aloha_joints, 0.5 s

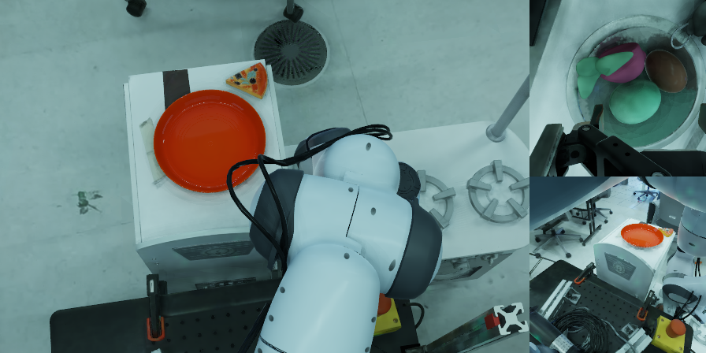R joints -25 72 1 -97 55 169 -14, 500 -236 -329, 15 14 -98, 88 43 19, 87. Camera 98 -22 1068, 34 -4 -94, -11 -99 0
[-0.428, 1.263, 0.016, -1.686, 0.957, 2.951, -0.251, 0.99]

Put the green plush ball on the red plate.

[-0.421, 1.461, 0.003, -1.451, 0.942, 2.933, -0.214, 1.00]
